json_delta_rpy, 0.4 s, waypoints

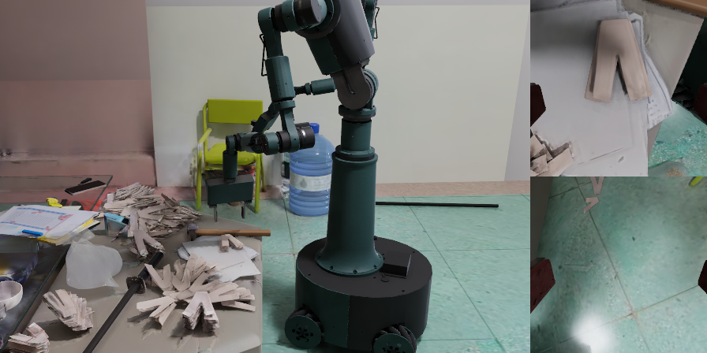R 576 -406 195, 52 -1 -85, -2 -100 0, 86. L 417 258 129, 10 -18 -98, -82 -58 2, 86. Base. Head 32 64. Camera -315 1949 942, 32 -88 -34, -94 -34 0

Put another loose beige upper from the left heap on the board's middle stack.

{"right": {"position": {"x": 0.2, "y": 0.2, "z": 0.0}, "rotation": {"roll": 0.0, "pitch": 0.0, "yaw": 0.1}}, "left": {"position": {"x": -9.1, "y": 5.7, "z": 15.9}, "rotation": {"roll": -4.2, "pitch": -3.7, "yaw": 0.1}}, "base": {"forward": 0.0, "left": 0.0, "turn_left": 0.1}, "head": {"pan": -0.1, "tilt": -0.1}}
